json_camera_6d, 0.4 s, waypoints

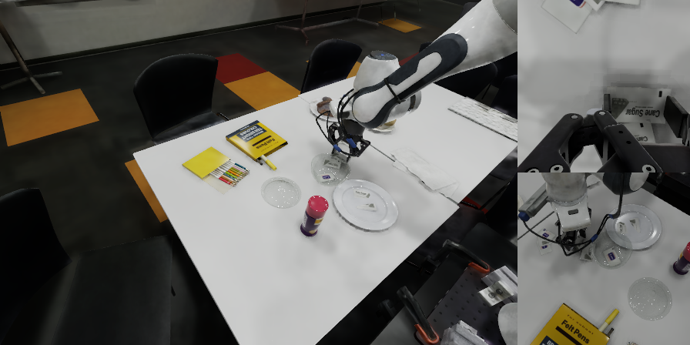R 288 -60 914, -7 69 72, 73 53 -43, 55. Camera 618, 7 -69 -72
{"arm": {"position": [0.288, -0.060, 0.914], "rotation": [0.676, -0.494, 0.546, 0.733, 0.525, -0.432], "gripper": 0.055}}

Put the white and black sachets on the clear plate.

{"arm": {"position": [0.297, -0.120, 0.843], "rotation": [0.849, -0.338, 0.406, 0.524, 0.636, -0.566], "gripper": 0.015}}
